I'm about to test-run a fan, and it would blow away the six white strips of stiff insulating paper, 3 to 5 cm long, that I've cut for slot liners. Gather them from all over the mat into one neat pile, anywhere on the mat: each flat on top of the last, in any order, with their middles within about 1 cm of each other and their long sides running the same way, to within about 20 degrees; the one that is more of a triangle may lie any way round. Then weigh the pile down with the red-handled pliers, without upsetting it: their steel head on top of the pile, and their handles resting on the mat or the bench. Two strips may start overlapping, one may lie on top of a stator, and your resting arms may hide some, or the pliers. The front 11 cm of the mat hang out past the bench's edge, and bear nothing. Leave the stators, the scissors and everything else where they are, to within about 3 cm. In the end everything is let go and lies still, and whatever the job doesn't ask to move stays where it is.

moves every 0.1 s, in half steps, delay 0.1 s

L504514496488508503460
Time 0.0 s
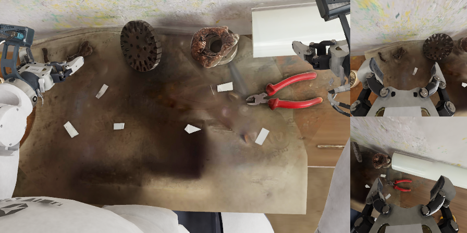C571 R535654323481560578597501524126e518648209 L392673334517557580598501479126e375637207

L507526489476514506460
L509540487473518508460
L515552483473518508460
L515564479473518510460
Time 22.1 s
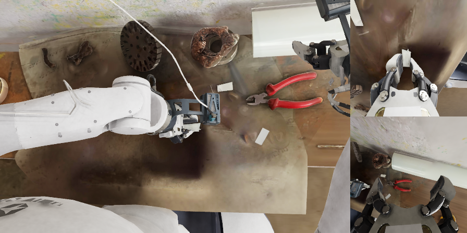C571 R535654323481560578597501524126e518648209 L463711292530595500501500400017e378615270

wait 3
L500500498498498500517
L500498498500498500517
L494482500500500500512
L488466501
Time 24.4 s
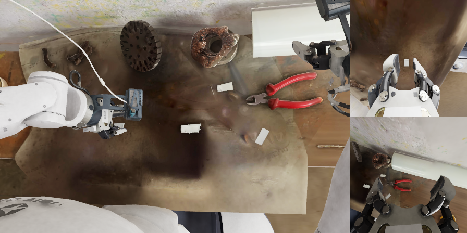C571 R535654323481560578597501524126e518648209 L420706296530595500500500400033e345604262

L478514502
L482512501
L484510501
L482510501498502500500
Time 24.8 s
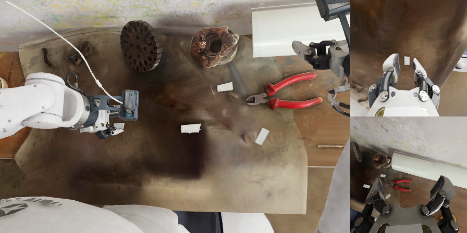C571 R535654323481560578597501524126e518648209 L417708296530595500500500400033e344604261

L482510501
L484508503e495506490
L492504503e495506492
hold
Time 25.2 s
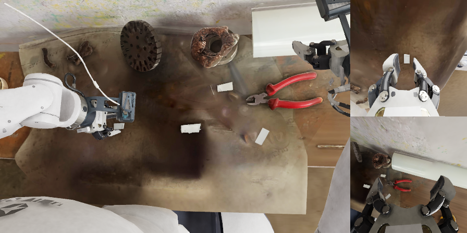C571 R535654323481560578597501524126e518648209 L415710296530595498498499400033e344604261

L498498504
L498498502
hold
L496502500
L494506498
L492508497
L490510497502498500500
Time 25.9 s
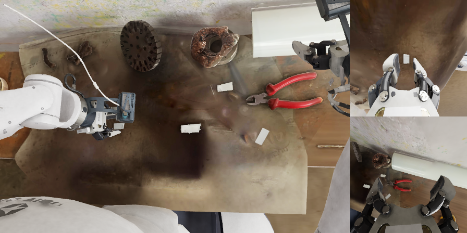C571 R535654323481560578597501524126e518648209 L415711296531595498498499400033e344605260

L492510499
L494508498
L496506500
L498508500
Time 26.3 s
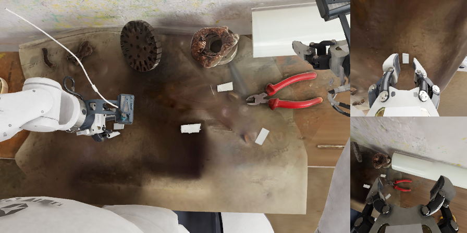C571 R535654323481560578597501524126e518648209 L414712295531595499499500400033e344605260

L500508500
L500500500
L500500500
L500498500
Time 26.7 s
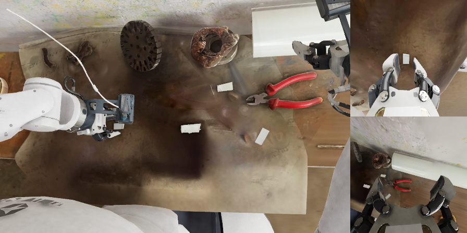C571 R535654323481560578597501524126e518648209 L414713296531595500499500400033e344605260

hold
L500500500500500500495
L500502500500500498495
L500502500500500498490
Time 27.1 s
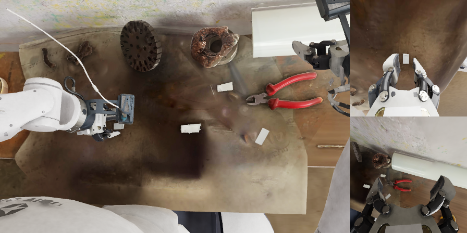C571 R535654323481560578597501524126e518648209 L414713296531595500499500400030e344605260

L498502500500500500490
L496502500500500502490
L496502500500500502490
L498502500500500502490
